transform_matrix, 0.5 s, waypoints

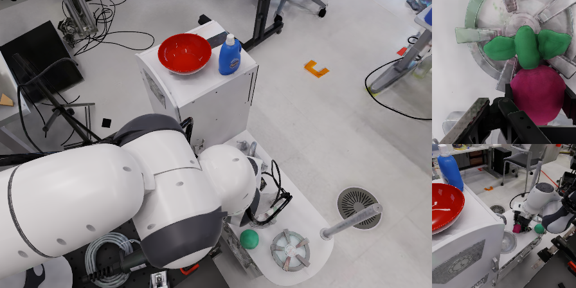R 578 9 36, 17 2 -99, -98 8 -17, 52. Camera 308 -209 1034, 25 41 -88, 85 -52 0
matrix: -0.077 -0.983 0.168 0.578 -0.996 0.082 0.023 0.009 -0.036 -0.166 -0.985 0.036; gripper: 0.052

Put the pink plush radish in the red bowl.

matrix: -0.132 -0.977 0.170 0.578 -0.985 0.110 -0.135 0.076 0.113 -0.185 -0.976 0.222; gripper: 0.012
